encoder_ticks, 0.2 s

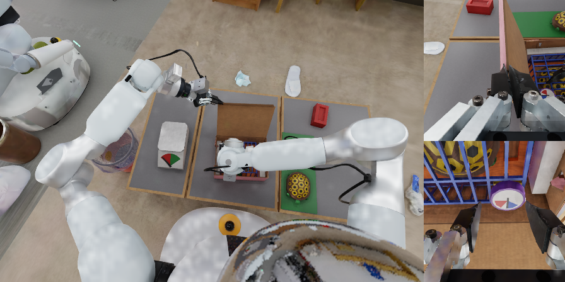R joints 28 76 -86 106 -39 -14 -70, 447 40 336, 49 2 -87, -5 100 0, 45. L joints 0 -39 25 -82 -36 15 66, 548 95 514, 12 -82 -56, -99 -8 -10, 4. Camera 129 67 1183, 36 6 -93, 14 -99 -1
2365,2915,1075,3255,1599,1888,1247,45,2046,1608,2338,1116,1637,2223,2800,4

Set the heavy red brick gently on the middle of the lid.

2400,2866,1088,3312,1607,1897,1237,50,2046,1608,2338,1116,1637,2223,2800,0
